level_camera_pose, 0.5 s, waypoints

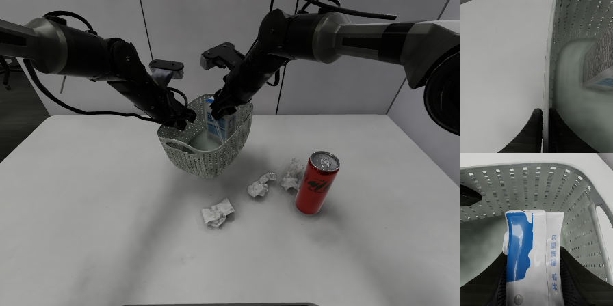R -18 280 452, -47 82 34, 59 0 81, 31. L -115 312 440, 28 85 44, 89 -6 -45, 2. Camera 441, 0 68 74, 100 -1 0
R495570363453582534559500581031 L471578360528585544589494455002

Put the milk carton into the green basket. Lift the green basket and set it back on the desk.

R495573362454583532558501581025 L471578360527585544590494456000
